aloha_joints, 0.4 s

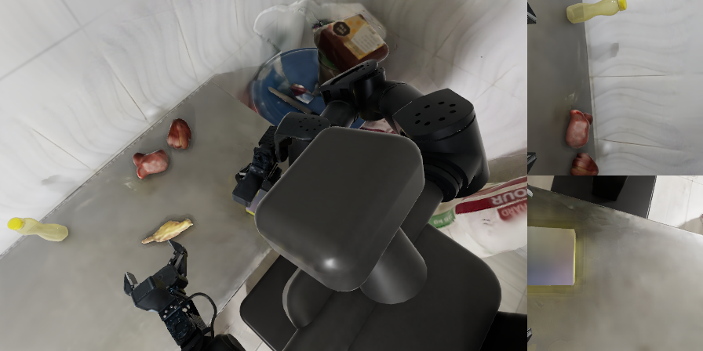R joints -44 -44 77 -145 20 81 75, 261 -74 108, -6 27 -96, 98 21 0, 107. L joints 44 9 6 -149 10 29 -5, 356 228 170, 95 -15 -26, -16 -99 0, 107. Camera 94 105 833, 25 -30 -92, -76 -65 0
[0.774, 0.164, 0.112, -2.603, 0.172, 0.508, -0.088, 1.00, -0.771, -0.762, 1.352, -2.539, 0.344, 1.408, 1.302, 1.00]

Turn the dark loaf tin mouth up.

[0.774, 0.164, 0.112, -2.603, 0.172, 0.508, -0.088, 1.00, -0.727, -0.764, 1.369, -2.516, 0.366, 1.387, 1.259, 1.00]
